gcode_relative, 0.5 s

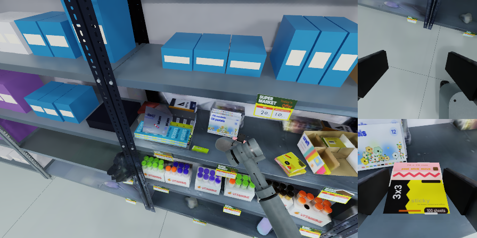R 782 -249 59, 70 -36 -62, -47 -89 0, 77. L 417 405 -278, 43 0 -90, -1 -100 -1, 88. Base. Camera 260 2 679, 74 4 -67, 3 -100 -2

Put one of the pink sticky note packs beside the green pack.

T1 G91 G1 X5.8 Y88.8 Z-20.5 A0.1 B0.6 C14.3 S71.8
